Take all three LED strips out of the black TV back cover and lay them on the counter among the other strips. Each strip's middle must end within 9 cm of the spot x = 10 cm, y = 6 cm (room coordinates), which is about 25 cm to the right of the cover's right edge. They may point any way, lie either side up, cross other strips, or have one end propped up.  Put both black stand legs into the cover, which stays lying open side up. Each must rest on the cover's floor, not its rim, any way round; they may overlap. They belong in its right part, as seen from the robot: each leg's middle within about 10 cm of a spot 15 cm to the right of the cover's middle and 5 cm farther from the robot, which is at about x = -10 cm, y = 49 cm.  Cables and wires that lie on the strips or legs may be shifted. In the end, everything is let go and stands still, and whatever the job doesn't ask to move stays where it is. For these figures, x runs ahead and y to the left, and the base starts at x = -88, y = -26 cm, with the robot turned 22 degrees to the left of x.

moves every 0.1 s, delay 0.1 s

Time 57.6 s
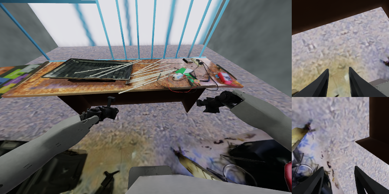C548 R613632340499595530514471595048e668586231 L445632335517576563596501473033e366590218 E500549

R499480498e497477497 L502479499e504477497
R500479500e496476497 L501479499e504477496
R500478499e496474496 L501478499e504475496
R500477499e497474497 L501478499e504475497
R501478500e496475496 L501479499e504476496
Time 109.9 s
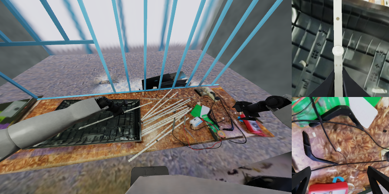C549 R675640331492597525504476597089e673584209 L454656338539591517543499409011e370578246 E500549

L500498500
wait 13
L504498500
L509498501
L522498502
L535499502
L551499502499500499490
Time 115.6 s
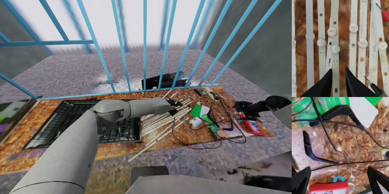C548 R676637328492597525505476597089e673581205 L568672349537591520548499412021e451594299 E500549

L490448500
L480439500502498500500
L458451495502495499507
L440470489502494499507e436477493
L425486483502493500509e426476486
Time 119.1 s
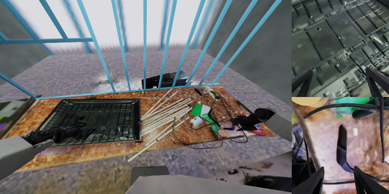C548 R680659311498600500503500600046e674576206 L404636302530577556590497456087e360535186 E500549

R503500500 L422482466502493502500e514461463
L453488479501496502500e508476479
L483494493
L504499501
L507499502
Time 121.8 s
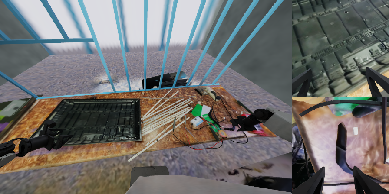C548 R679661312499600499503501600045e672574209 L378631293525576560593499463088e363522176 E500549

R503500504
R503500505
R502502503
R501502501
R502503501
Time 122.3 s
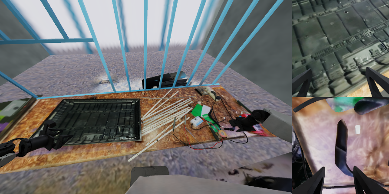C548 R680663312500600499503501600045e672573211 L378631293525576560593499463088e363522176 E500549

R502503502
R502501503
R501502503
R501503503
R501502502
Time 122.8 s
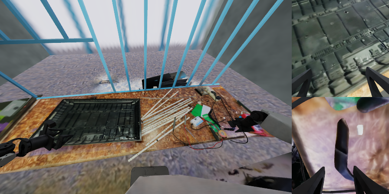C548 R681666312500600498503502600045e672573212 L378631293525576560593499463088e363522176 E500549

R501502502
R501503502
R500502502
R500502502
R500503502
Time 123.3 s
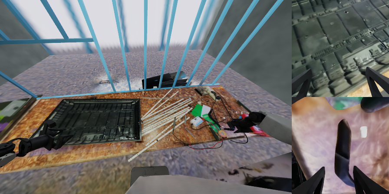C548 R681669312500600498503502600045e672574213 L378631293525576560593499463088e363522176 E500549

R500503502
R500503502
R501504502
R500504502
R500500500500500500500
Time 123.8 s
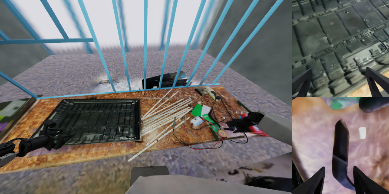C548 R681670313500600498503502600044e672575214 L378631293525576560593499463088e363522176 E500549

R500500500
hold
hold
R500500499500500500460
R500500499500500500460
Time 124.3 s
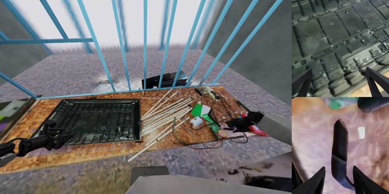C548 R681670314500600498502502600037e672575214 L378631293525576560593499463088e363522176 E500549

R500499499500500500472
R500499500500500500475
R500499500500500500475
R500499500500500500475
R500495499
R500491500501500499490
R500487498502500498490
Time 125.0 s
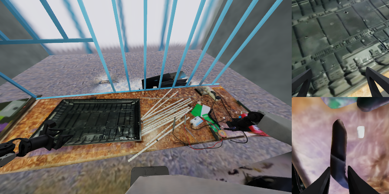C548 R681670314500600499503501600027e672575214 L378631293525576560593499463088e363522176 E500549

R499485499502500497490
R500478498503500496490
R499475496503499495490
R499471496504500495490
R497479492503500496490e490522475
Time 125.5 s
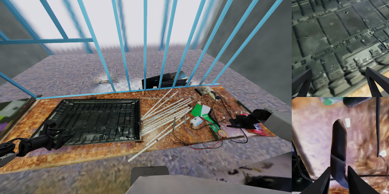C548 R682658316507600507502493600027e672573209 L378631293525576560593499463088e363522176 E500549

R496486492502500498490e489524479
R495492495502501500490
R498489502503501500490
R500489505
R500493503e498504499
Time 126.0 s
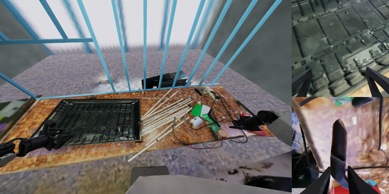C549 R681658311509599509503491600027e669585199 L378635293525576559593499462088e363526176 E500549

R500496501e498504500
R499495503
R499496501
R499496502
R500497501
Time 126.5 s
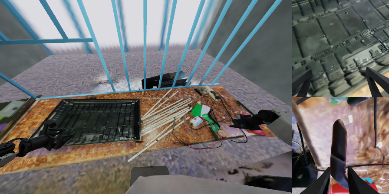C549 R681657312510599510503490599027e668586199 L378635293525576560593499462088e363526176 E500549

R500497501
R500498500
R500498501
R500498501
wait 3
R495498500
R490497501500498499490
R476496503501496499490
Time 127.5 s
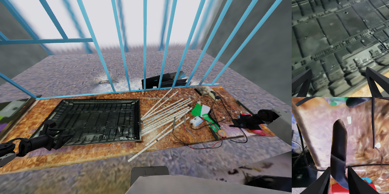C549 R680656312510599510502489599027e668586199 L378635293525576560593499462088e363526176 E500549

R466496504502495499490e495510496
R450496505503492499490e494511497
R439495506503491500490
R434491508504490499490
R434489511504489498490
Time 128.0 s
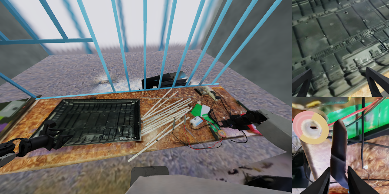C549 R658656313510598514490487599027e667589199 L378635293525576559593499462088e363526176 E500549

R434487513504489498490
R435486513504489498490
R447486513504491498490
R463487512503494498490
R473488512503495499490
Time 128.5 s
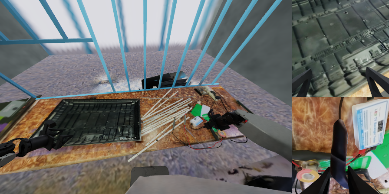C549 R626654315509598519473484595027e669585208 L378635293525576560593499462088e363526176 E500549

R475488511503495499490e498504515
R480490508502497499490
R479492507502498500490
R475493507502497500490
R477494506501497500490
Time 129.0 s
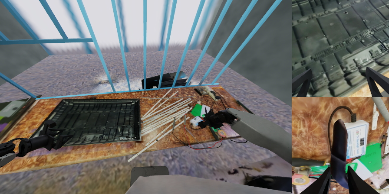C549 R615652317510597522466482592027e669587215 L378635293525576560593499462088e363526176 E500549

R474492508501496501490
R471491510502496500490
R452491512502493501490
R435492512501490502490
R424491514500489502490e466545545
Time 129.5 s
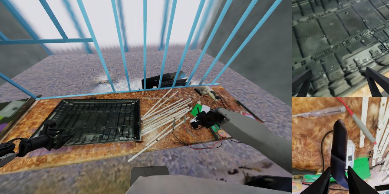C549 R600652318509597522459483590027e663598222 L378635293525576560593499462088e363526176 E500549

R414489516499487502490e460544555
R406488517498485501490e454543565
R396487519497484501490e446542574
R387487520497482501490e438539583
R379487521496481501490e431534590
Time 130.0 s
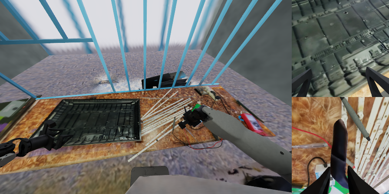C549 R577652320504598519449486585027e652611235 L378635293525576560593499462088e363526176 E500549

R372487522496480501490e425528596
R366485522495479501490e418522601
R361485522495478501490e413513604
R357484522495477501490e408504606
R354483521495476501490e403496606
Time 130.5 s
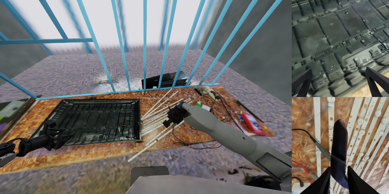C549 R548652324500599514437489577027e635620255 L378635293525576560593499462088e363526176 E500549

R353483521495476500490e398489603
R352483520495475500490e393483599
R353483519495476500490e390477594
R354484518495476500490e386471587
R355485517495476500490e383465580
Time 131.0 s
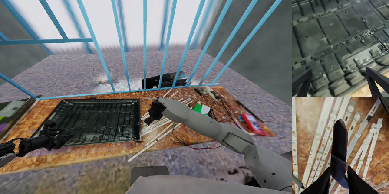C549 R514651328496600507424492565027e611620278 L378635293525576560593499462088e363526176 E500549

R355485516495476500490e380460573
R354486516495476500490e376456565
R354486515495477500490e372451558
R353487515494477500490e367447549
R354492514494477500490e364445540
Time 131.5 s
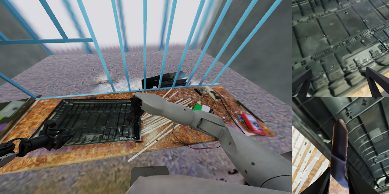C549 R481650332495600500413496550027e584614294 L378635293525576560593499462088e363526176 E500549

R353496513494477500490e359444529
R367512510495480500490e370451518
R380526507496483500490e379458507
R401535504497486500490e398468500
R422541502498490500490e416477495
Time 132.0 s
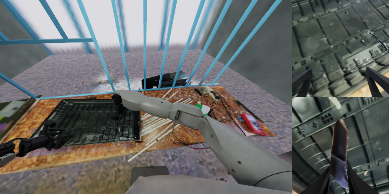C549 R452654335495600494406497535027e557605301 L378635293525576560593499462088e363526176 E500549

R443539501499493500490e437484493
R464533500500496500490e457491492
R482520499e477496495
R494509498
R502504502
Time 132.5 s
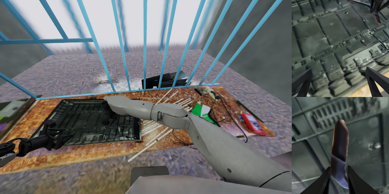C548 R433663334495600493404497526027e537597299 L378631293525576560593499463088e363522176 E500549

R503503503
R502502501
R503502501
R502502501
R502501501
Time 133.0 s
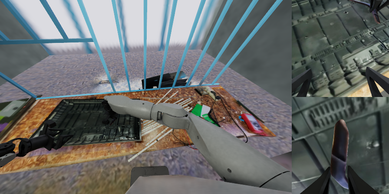C548 R433663335495600492404497527026e536597299 L378631293525576560593499463088e363522176 E500549

R502501501
hold
hold
R501500500500500500516
R501500500500500500516
R501500500499500500514
